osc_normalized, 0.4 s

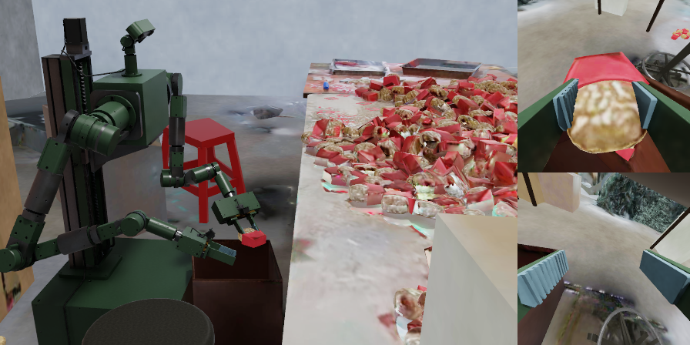R 387 -393 -206, 93 1 -37, 13 -94 30, 86. L 413 -121 -274, 52 -59 -61, -75 -66 0, 46. Camera 610 -1712 537, -10 93 -34, 99 11 0

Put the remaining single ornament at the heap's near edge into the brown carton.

[0.000, 0.000, 0.000, 0.000, 0.000, 0.000, -0.99, -0.041, -0.215, -0.225, 0.013, 0.005, -0.029, 0.78]
